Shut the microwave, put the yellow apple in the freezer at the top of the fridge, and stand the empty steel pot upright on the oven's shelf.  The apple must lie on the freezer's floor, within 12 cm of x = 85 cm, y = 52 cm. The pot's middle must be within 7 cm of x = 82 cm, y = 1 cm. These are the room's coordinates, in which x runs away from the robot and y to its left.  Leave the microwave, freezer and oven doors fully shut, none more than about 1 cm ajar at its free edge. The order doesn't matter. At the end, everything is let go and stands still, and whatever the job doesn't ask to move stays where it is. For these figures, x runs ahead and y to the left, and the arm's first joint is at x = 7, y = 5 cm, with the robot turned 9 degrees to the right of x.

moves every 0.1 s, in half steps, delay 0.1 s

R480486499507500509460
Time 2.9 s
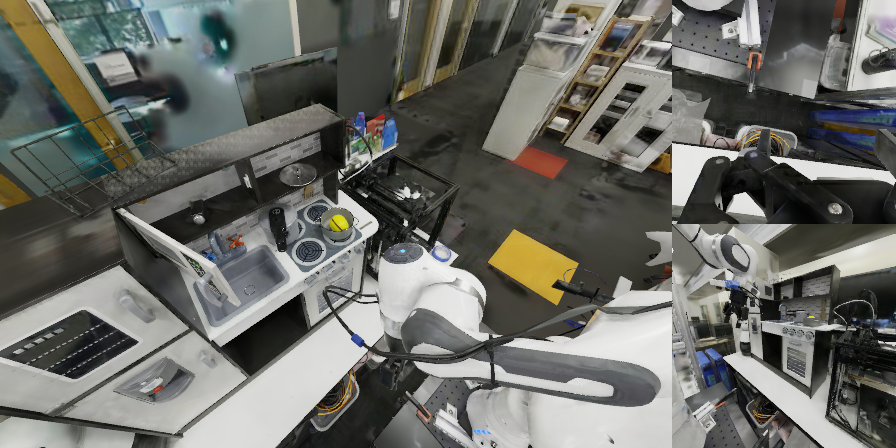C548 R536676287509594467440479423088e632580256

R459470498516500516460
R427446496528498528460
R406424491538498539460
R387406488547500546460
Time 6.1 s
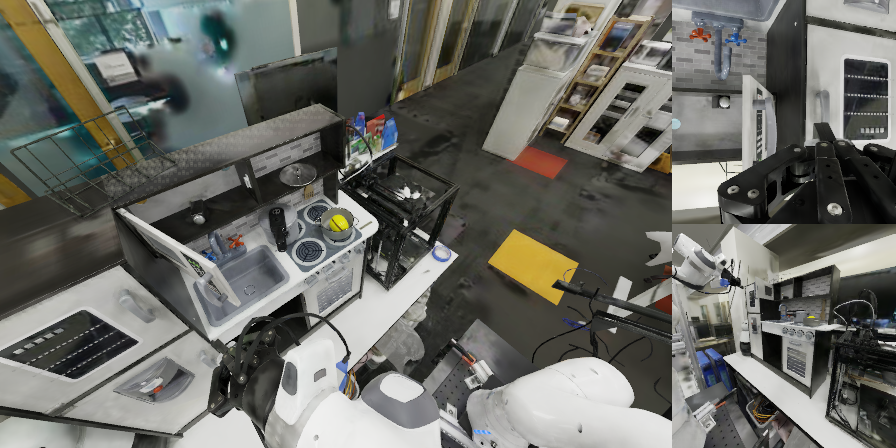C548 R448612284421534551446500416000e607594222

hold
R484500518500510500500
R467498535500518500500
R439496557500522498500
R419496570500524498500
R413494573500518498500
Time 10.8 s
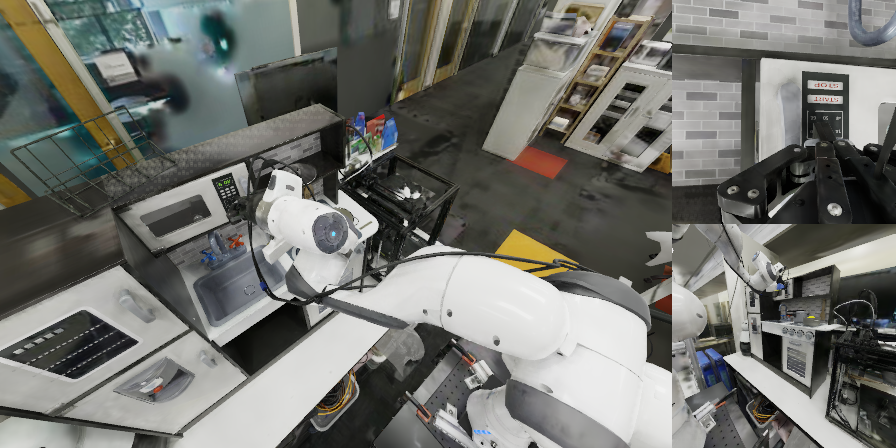C548 R433611372429535561435500424000e571587273

hold
R497498505
R493498509
R491498511
R488498516
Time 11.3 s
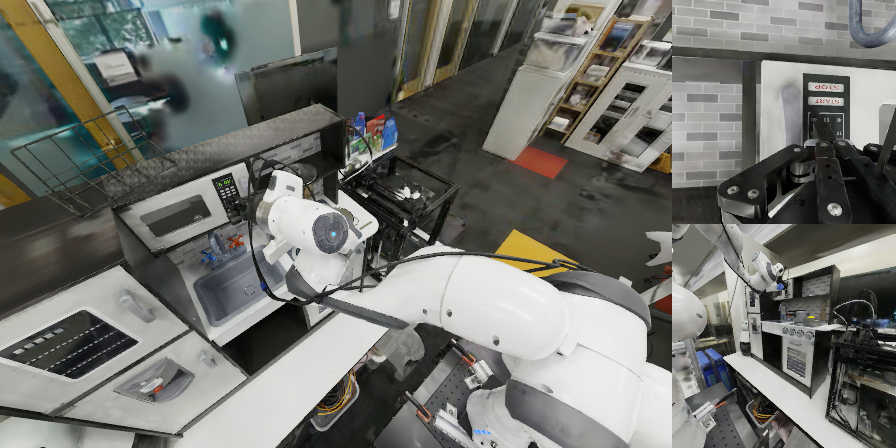C548 R433612372429535561435500424000e571587273

R484496518
R482492519
R480488519
R479488521
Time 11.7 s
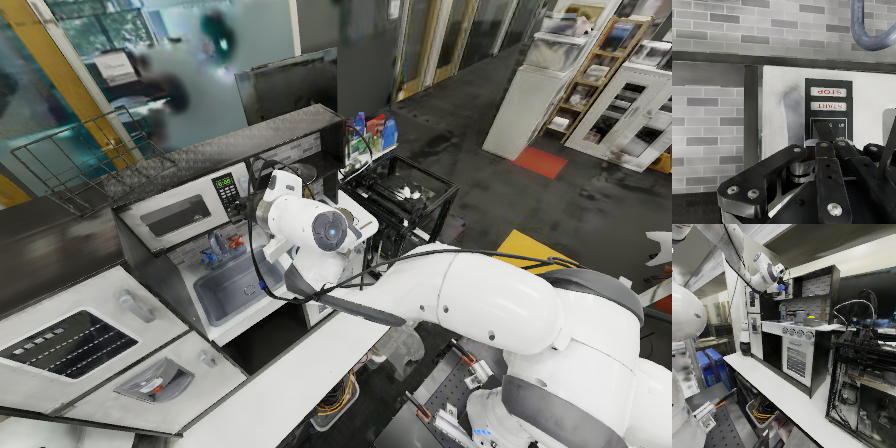C548 R433613374429535561435499424000e571588274

R479490521
R479492521
R477492523
R477492521
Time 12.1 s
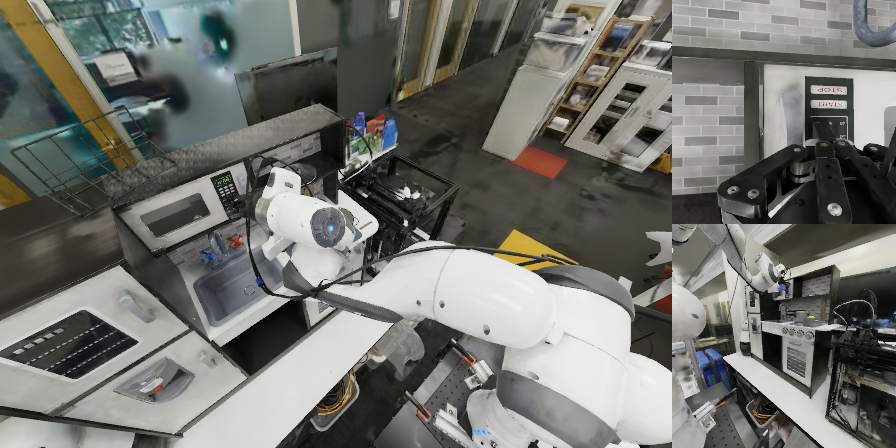C548 R432613375428535560435499424000e570588276

R477492523
R500500500500500500500
hold
hold
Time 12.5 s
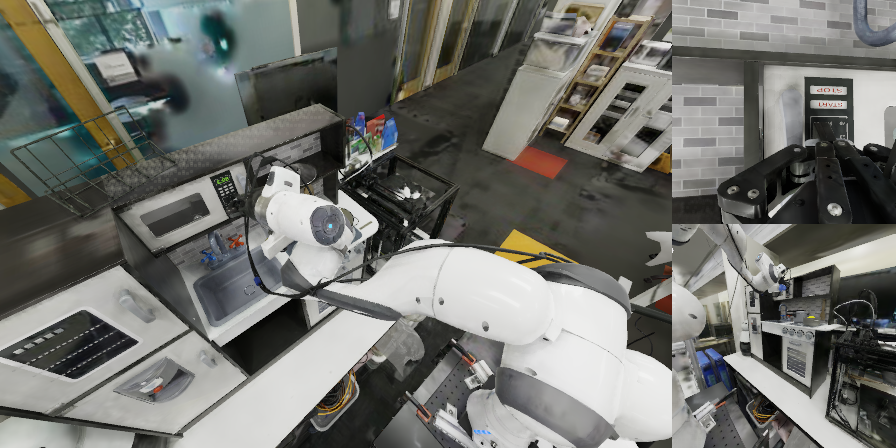C548 R431613376428536560436499424000e570588277

hold
hold
R509498489500500500540
R517498475500500500540
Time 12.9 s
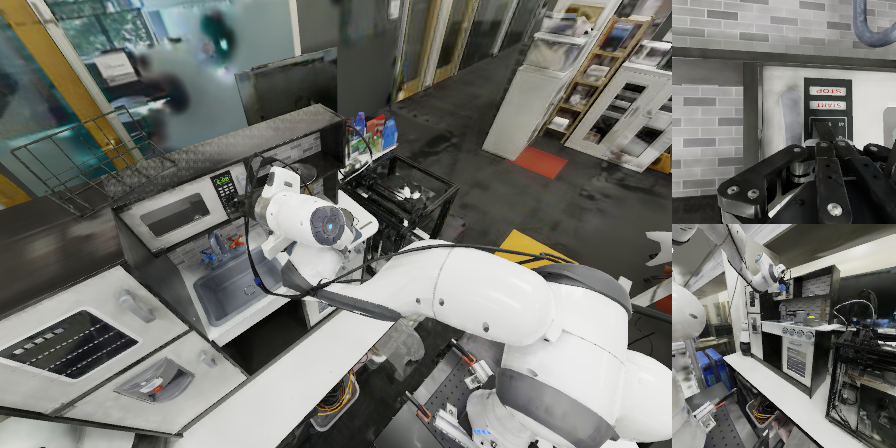C548 R431613375428536560435499424002e570588276

R528496456500500502540
R538496442500502502540
R549498431501502504538
R554502422501500504530
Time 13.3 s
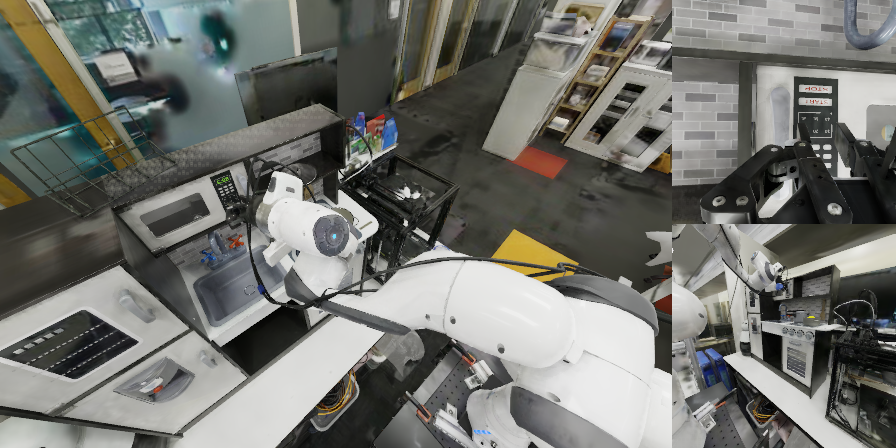C548 R434611369429535561435501424033e573587269

R544506397503500506521
R535512376503500508513
R511512351510502511500
R493510337514504516500
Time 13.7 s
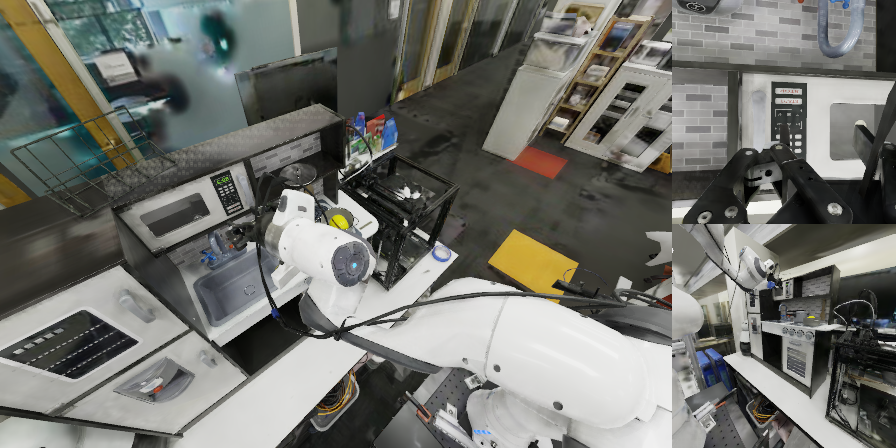C548 R440611353428534560436500423058e580585256

R479508335517506520500
R473506338521510521500
R472506342523510521500
R470506347523512521500
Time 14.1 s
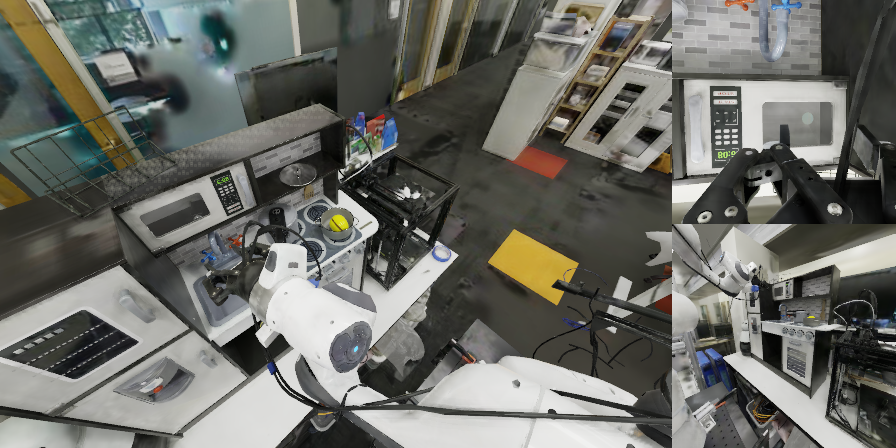C548 R435612325424526559438498421058e580593236

R460506356523512521500
R451508368521512519500
R430510407516512516500
R409512440512510510500
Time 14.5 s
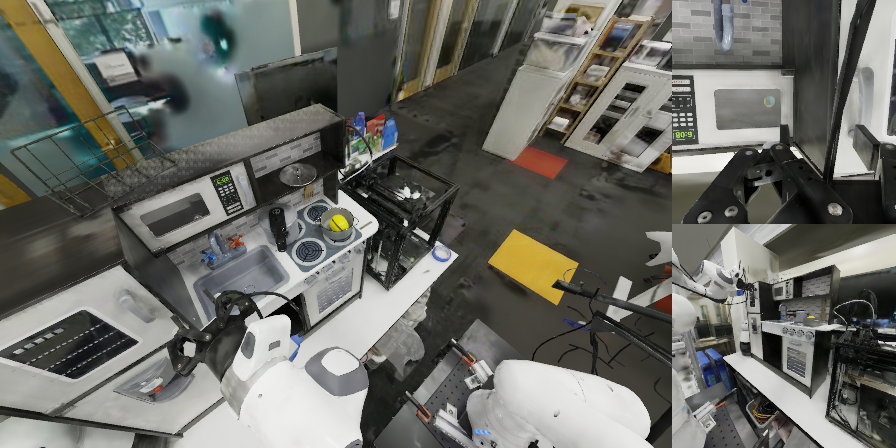C548 R429612300422514562438499422058e579609217

R408516479509510507500
R412516504505508503500
R436514519503506504500
R456514520
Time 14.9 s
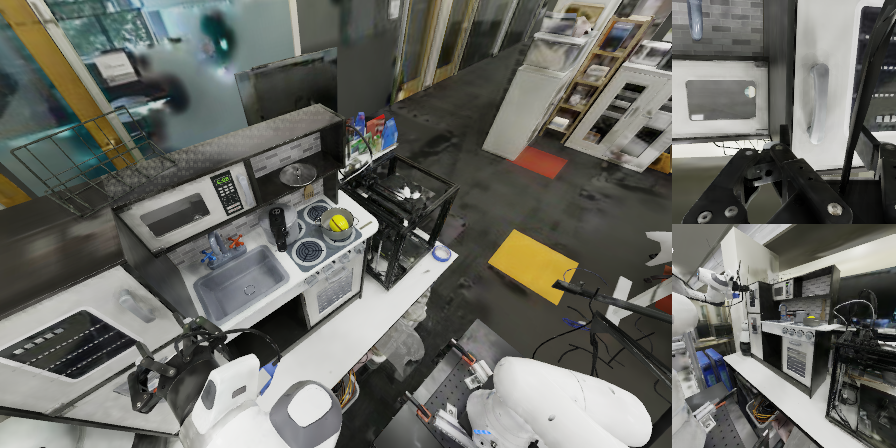C548 R419612292424509564436501423058e572621212

R474514518
R482516513
R484518512
R486516512
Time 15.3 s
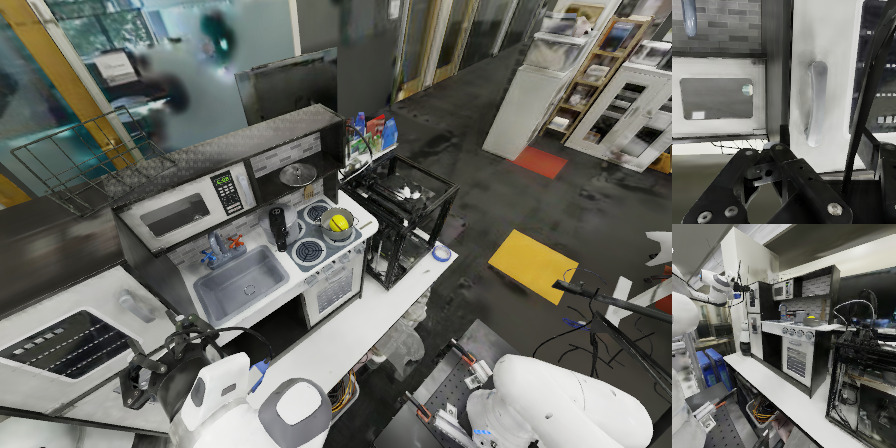C548 R416612293424508565435501424058e569623213

R489512510
R495506507
hold
hold
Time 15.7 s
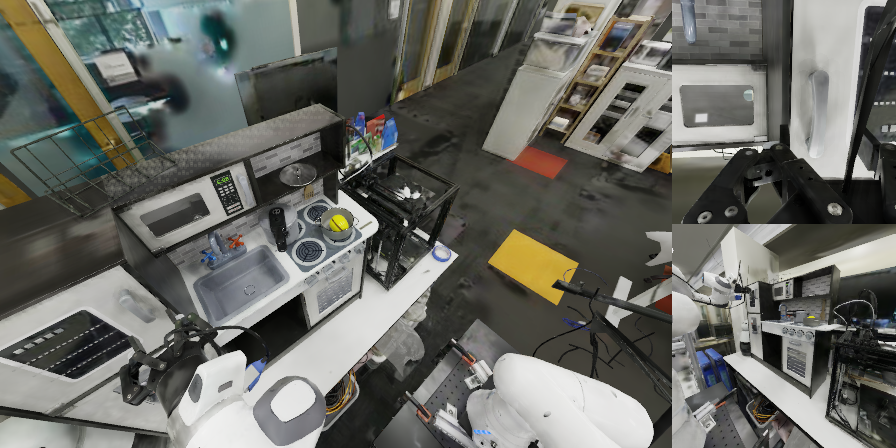C548 R415614294425508565434500424058e567624214

R502498498
hold
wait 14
R487504510498500498500
R474506520
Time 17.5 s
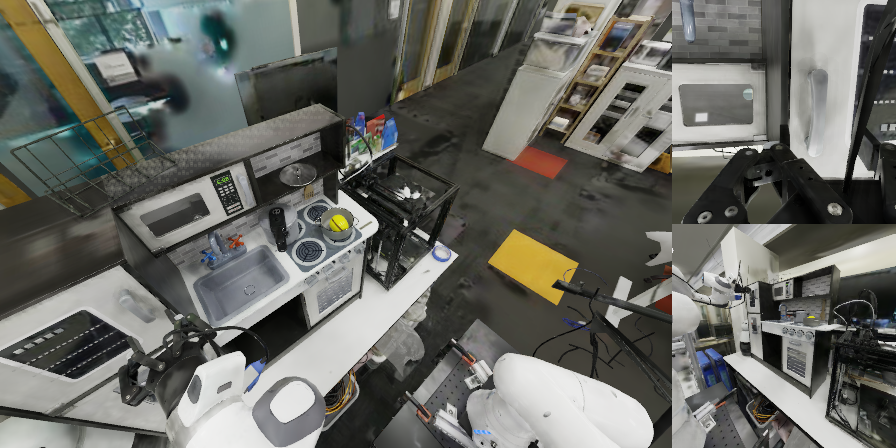C548 R415614294425508565434500425058e567624214

R463506527
R454506529
R450506529
R449506525
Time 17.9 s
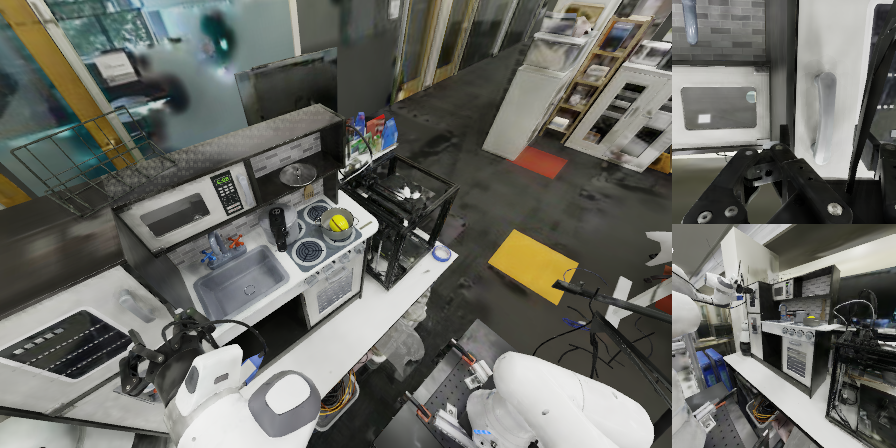C548 R412615298426508566433500425058e564624216

R452504521
R454504519
R463502511
R470502504
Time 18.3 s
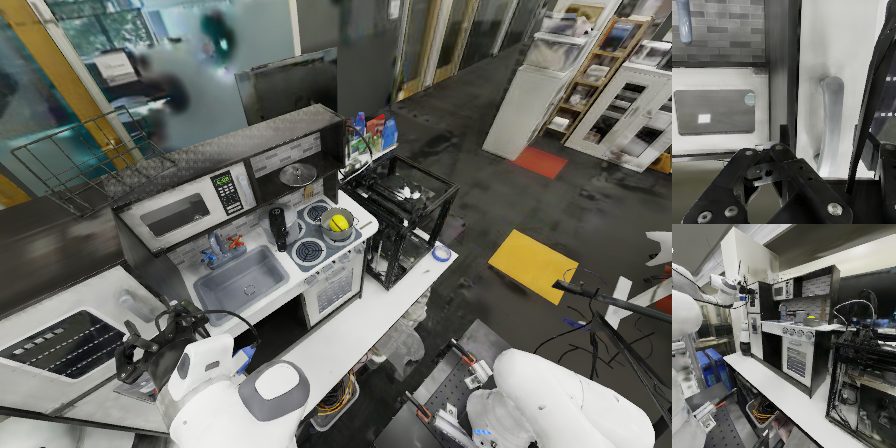C548 R408615302426508566433500425058e560625220

R478502499
R481504497
R484504498
R484506500
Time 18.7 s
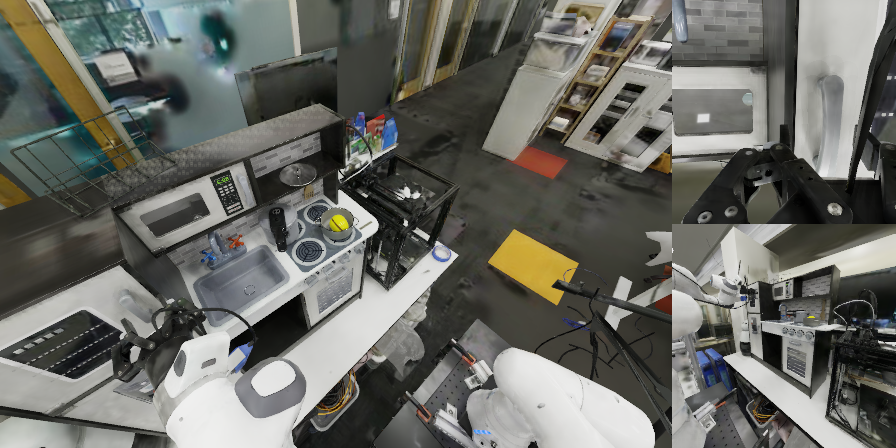C548 R407615302425508566434500425058e559625221

R486504502
R490502501
R494500501
hold
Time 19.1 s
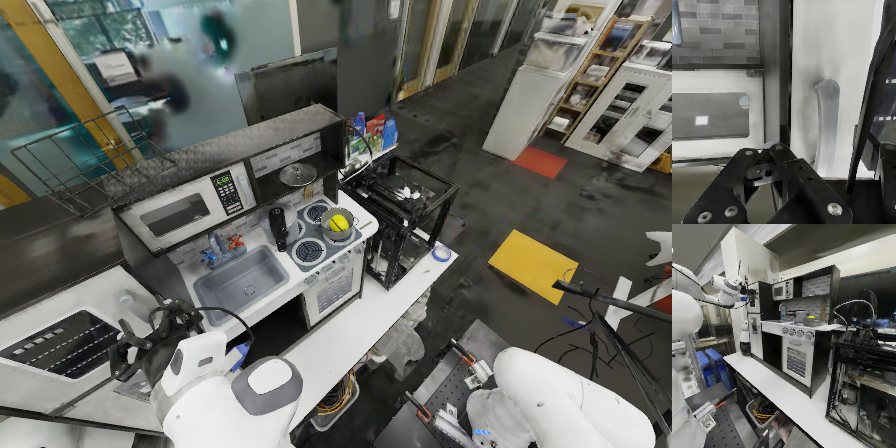C548 R405616302425509565434500425058e558624222

hold
hold
R502500500500500498460
R502500500502500498460
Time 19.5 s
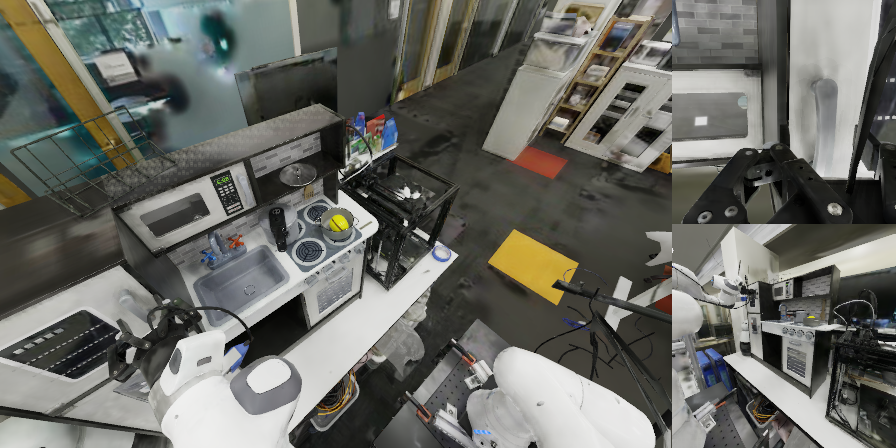C548 R405615302425509565434499424057e557624223

R502500500502500498460
R502500500502500498460
R502500500500500498463
R502500500500500498472
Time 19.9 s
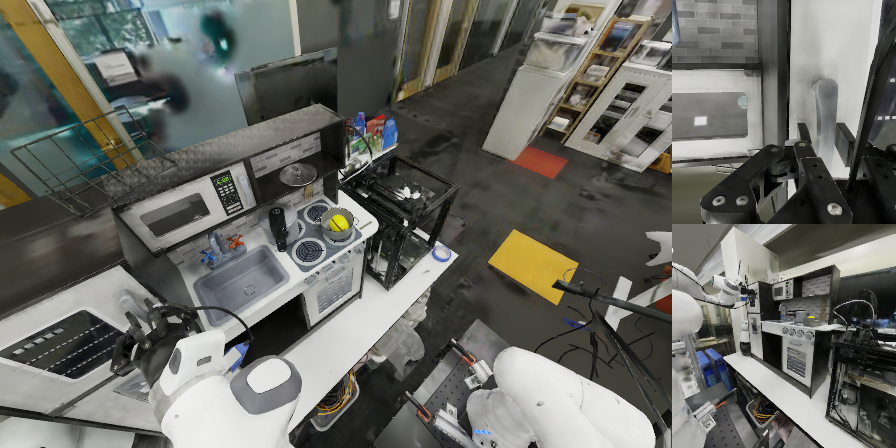C548 R405615302425509565435500424024e558624223

R502502502500500498481
R505500505500502500485
R505500505500502500485
R505500505500502500485
R505500505
R505500505
R505502505
R505500505
R505500505
R505500505
R514502488
R522502473500506500490
R536500442500508500490
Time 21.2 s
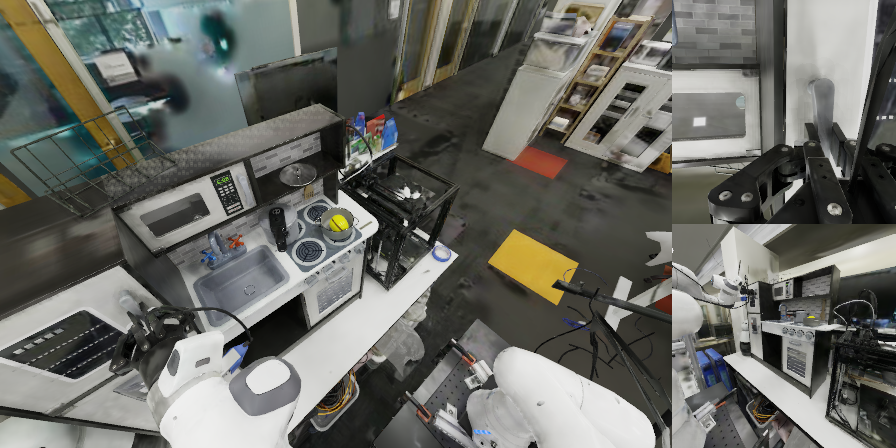C548 R405615301425510565435500424016e558624222

R549500414502510500490
R552500394502512502490
R550500384505512503490
R538500398505510507490
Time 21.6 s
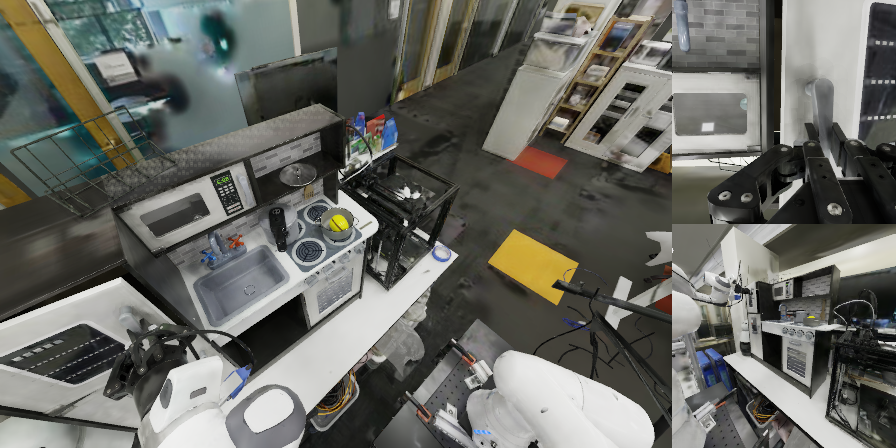C548 R410615291428514568431501427017e564624216

R529500417507508509490
R517500451507506509490
R511500476505504509490
R509500491505504509490
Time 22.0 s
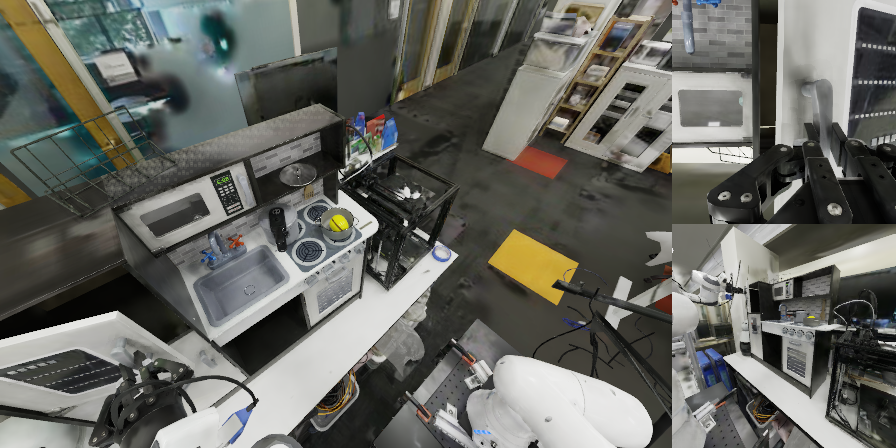C548 R413616280430513570429501429017e569628210

R507500495505504507490
R507500495505504507490
R507500495505504507490
R507500495505504507490
R507500495505504507490
R507500495505504507490
R508500497503504506490
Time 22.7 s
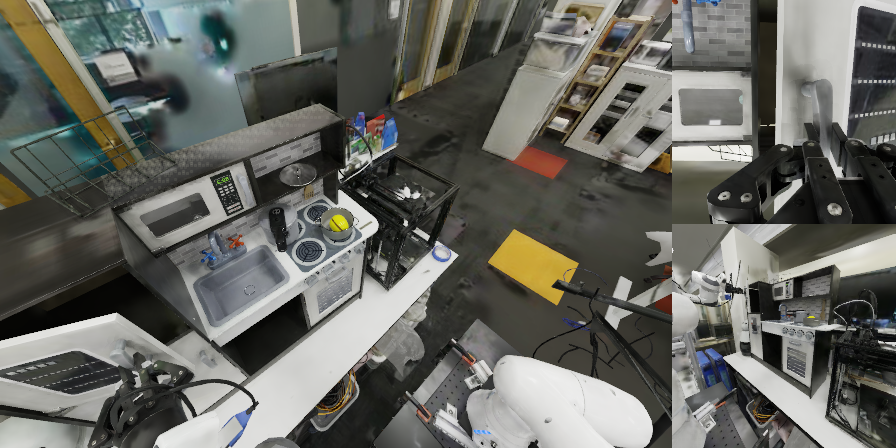C548 R413616279430512571429501430017e569629210

R506500499
R506500503
R505500505
R505500507
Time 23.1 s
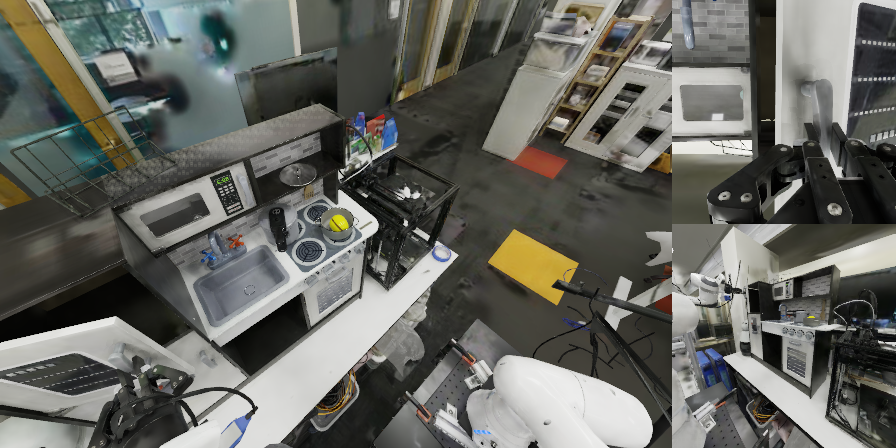C548 R413615278431509571428501430017e569632208

R505500507498500500524
R505500507498500500524
R505500507498500500523
R500498502498500500516
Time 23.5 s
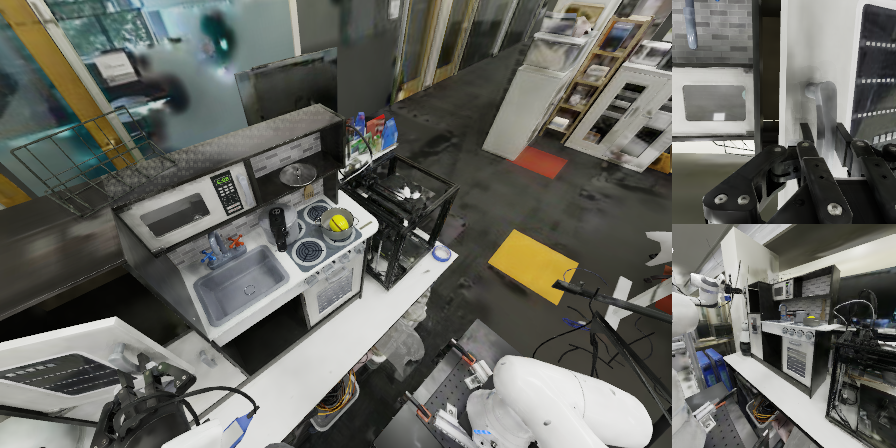C548 R414616279431509572428501431029e569633208

R497494496498498500508
R495494493
R495496495
R493498495
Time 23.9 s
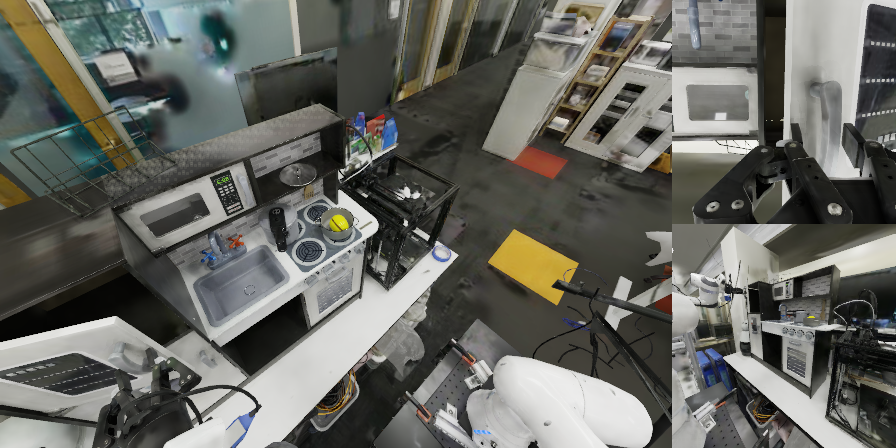C548 R415616279432509572427501431041e569633208

R494498497
R494498499
R494498499
R494498499
R506502487498494498500
R519504479497490496500
R546514483493480493500
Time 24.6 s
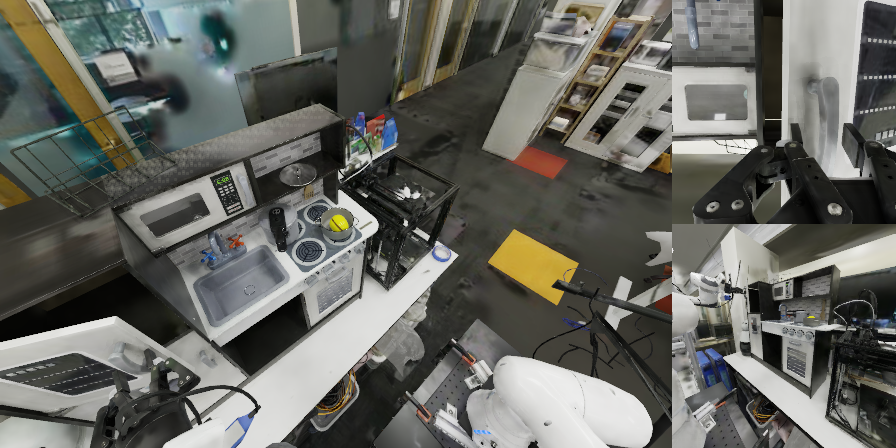C548 R415615278431509572428500430041e571631208

R570526496492472487500
R586540538489470479500
R589554574484468474500
R574564593484466472500
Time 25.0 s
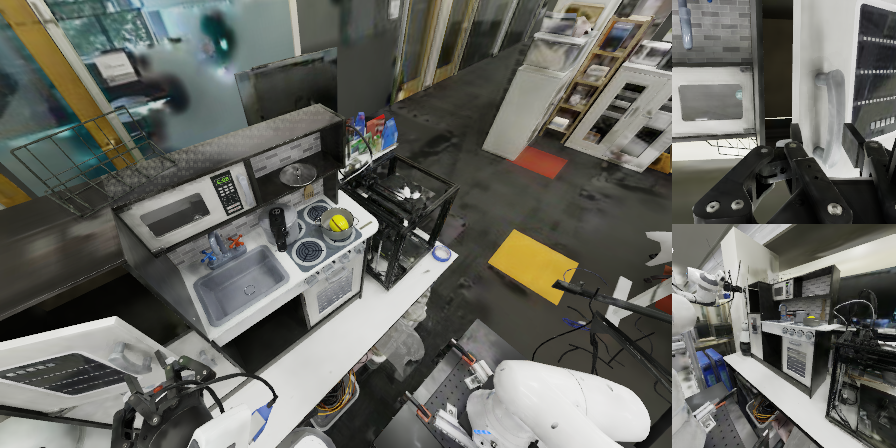C548 R422614279424512564436499423041e578623208

R555570593484464472500
R508572572484462472500
R466570549486460472500
R439558525489462477500
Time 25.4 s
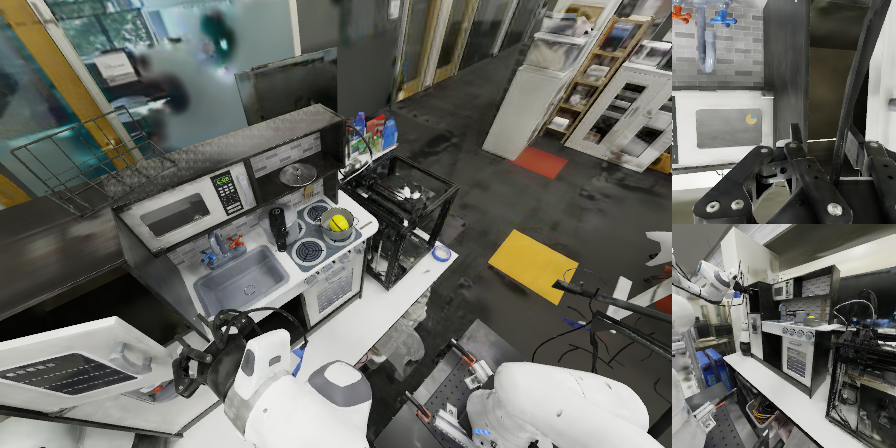C548 R429621295419524553445500416041e582603221

R425538515492464483500
R436522479497464490500
R452514448499462494500
R474514415501466496500
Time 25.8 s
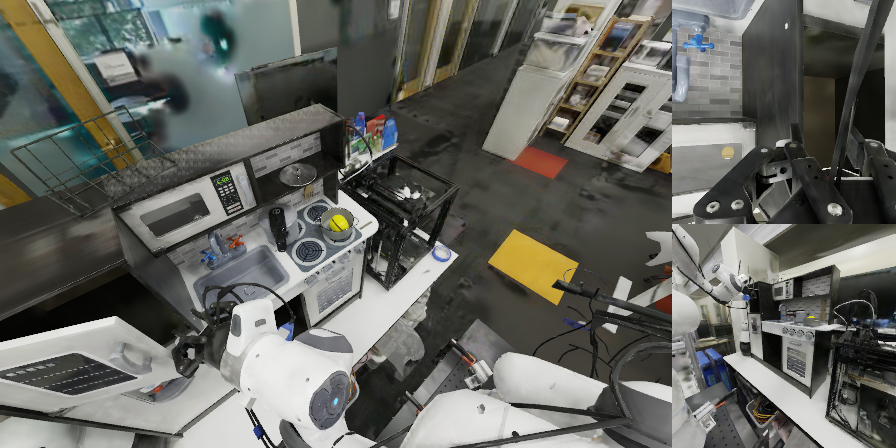C548 R420628299414534539458498409041e577591241

R487518395503470495500
R497516377506478497500
R504518368508484497500
R503520364508490497500
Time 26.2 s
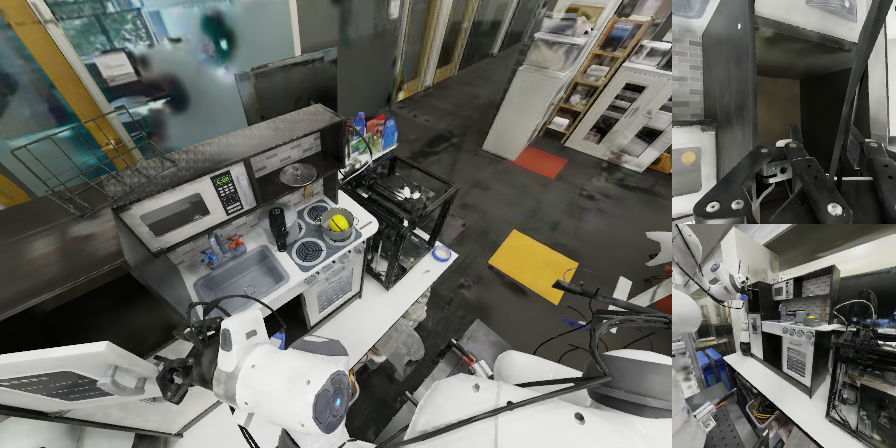C548 R418627286410534527470496405041e579588246

R502522372508496497500
R499524393508502497500
R493522410508506497500
R489516433508506499500
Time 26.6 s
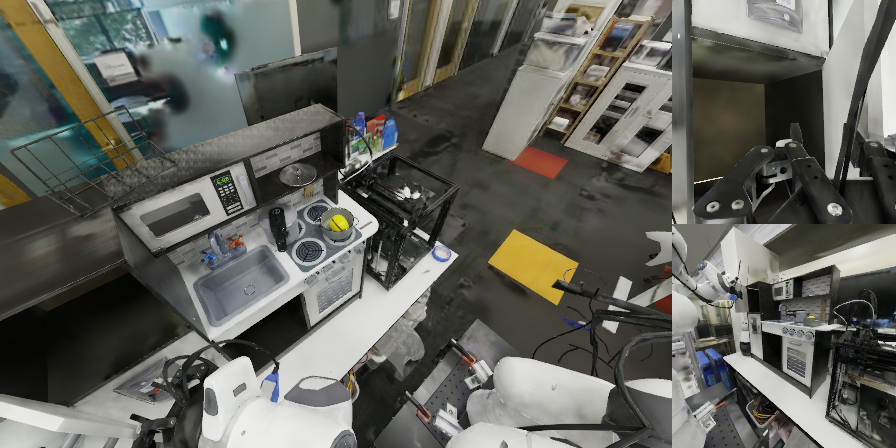C548 R418628265409535522475496403041e582590239

R485510450508508499500
R488510475508508501500
R493508491508506501500
R496510501508506499500
